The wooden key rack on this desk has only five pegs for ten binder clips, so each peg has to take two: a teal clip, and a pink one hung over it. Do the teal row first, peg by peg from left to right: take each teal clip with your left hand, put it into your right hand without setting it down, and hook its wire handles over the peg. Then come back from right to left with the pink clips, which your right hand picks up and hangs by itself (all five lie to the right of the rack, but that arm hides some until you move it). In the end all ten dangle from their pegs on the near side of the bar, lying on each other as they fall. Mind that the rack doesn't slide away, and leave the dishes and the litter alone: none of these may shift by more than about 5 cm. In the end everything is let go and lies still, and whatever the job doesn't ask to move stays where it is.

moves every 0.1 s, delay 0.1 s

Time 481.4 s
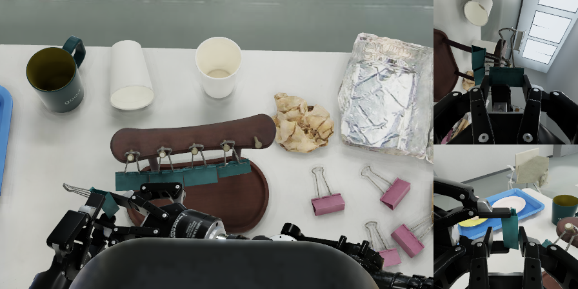C569 R461740314410527536541518589039e571695272 L463740316534522591515594471050e401696222

hold
hold
hold
hold
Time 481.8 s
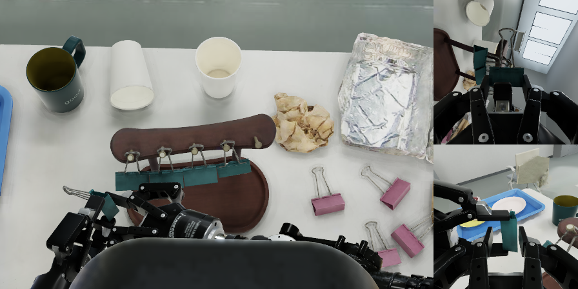C569 R461740314410526536541518589039e571695272 L463740315534522591515595471050e402696220

hold
hold
hold
hold
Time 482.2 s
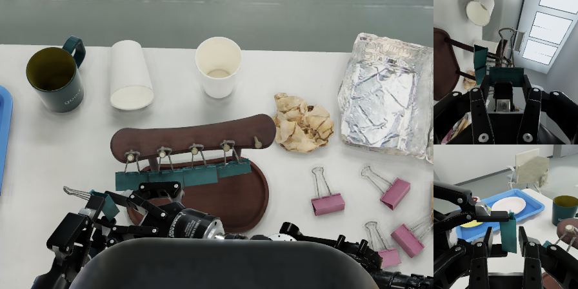C569 R461740314410526536541518589039e571695272 L463740315534522591515595471050e402696220

R500500500500500500461
R500500500500500500461
R500500499500500500474
R499499498500499501480
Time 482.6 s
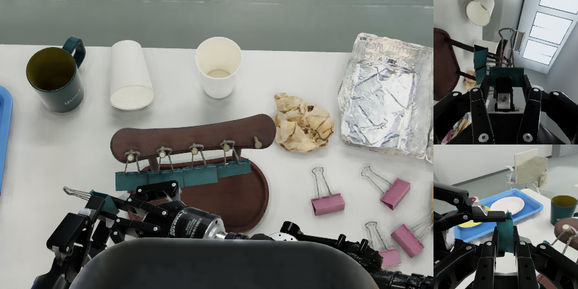C569 R461740315411527537542518589021e571695272 L463740315534522591515595471050e402696220

R499499498500499501480
R499500498500499500480
R499500498
R499499498
R499499498
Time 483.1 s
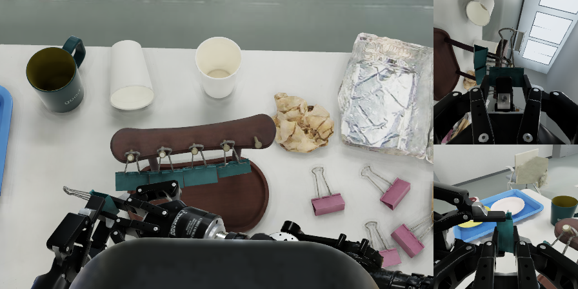C569 R461740315411526536541518589021e571695272 L463740315534522591515595471050e402696220

R499499498
R499500498
R499500498
R499499498
R499499498
R499500498
R499500498
R499499498
R499499498
R499500498
R499500498 L500500501500500500519
R499499498 L500500501500500500519
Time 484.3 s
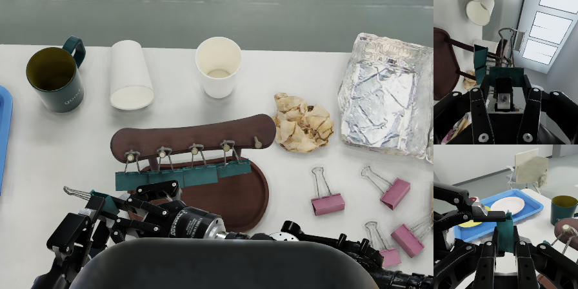C569 R461740315411526536541518589021e571695272 L463740315534522591515595471052e402696220

R499500499 L500500501500500500515
R502502505
R502501504
R501500503
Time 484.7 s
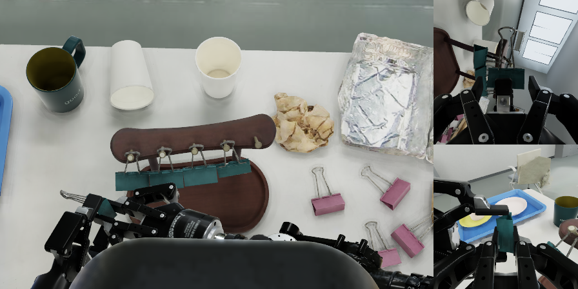C569 R460740314410526535540518590021e571695272 L463740316534522591515595471067e402696220

R501501502
L495497486
L491494472
L493498478
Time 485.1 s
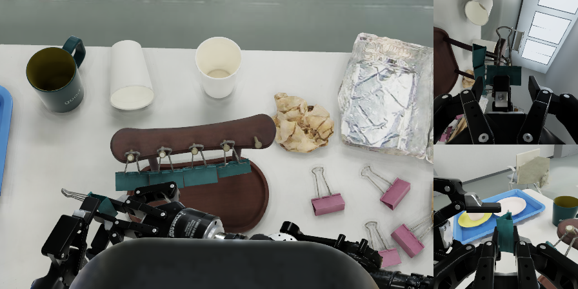C569 R461740314410526535541518590021e571695272 L462738311534521592516595472067e401694217

R501499501498503503490 L485501491e497490488
R502498501495506507490 L476498499e494488490
R505498499494507508490 L471501506
R507497499494507508490 L471502515
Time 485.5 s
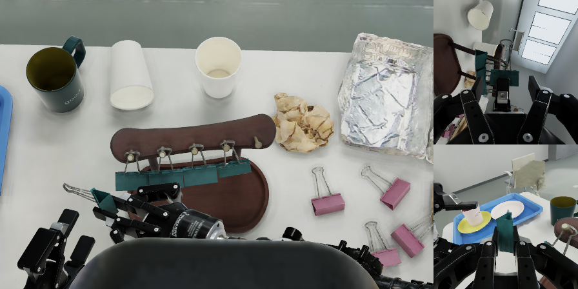C569 R462738315411521540545525586021e571697269 L453738311534522591516594471067e398690214

R508496501494507508490 L473501518
R511496502493507508490 L474501520e500501502
R513494501493506508490 L473502522e503504502
R513494501494506507490 L476503518
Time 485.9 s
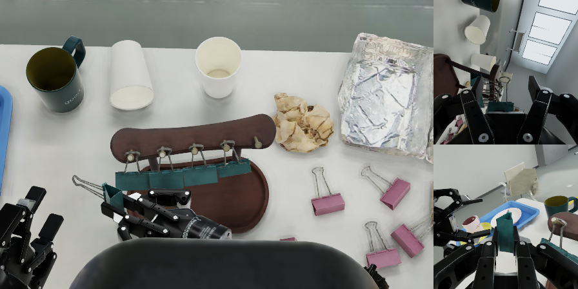C569 R466736316413514548549539578021e573699264 L442738320534522591515594471067e396689217

R519493504493508509490 L487501510
R524490506492509511490 L496500503
R529492506491510511490 Le509504493
R531492506491510511490 Le510505491
